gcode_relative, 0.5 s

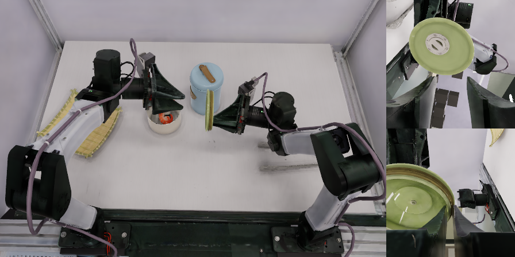R 286 -31 197, 19 98 -1, -2 0 -100, 4. L 300 66 280, 19 -96 -19, 8 -18 98, 37. Camera -175 13 945, 50 2 -87, 2 -100 0

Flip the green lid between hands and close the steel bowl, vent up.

T1 G91 G1 X1.7 Y0.1 Z0.0 A-0.3 B0.3 C-0.8 S0.0
T2 G91 G1 X-1.3 Y-12.7 Z3.2 A-1.4 B0.0 C0.0 S37.7
